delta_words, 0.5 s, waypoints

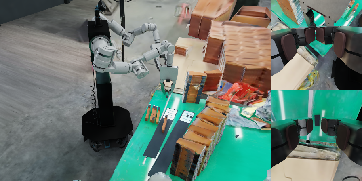R 290 1275 1819, 0 100 -1, -97 0 24, 31. L 266 1117 1916, 22 75 -63, -92 -6 -38, 13. Base. Camera 1313, 0 56 83, 100 0 0

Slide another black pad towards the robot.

R right 3 down 15 away 8 tipaway 0 close 1 L right 0 tipaway 0 close 1 B500500500
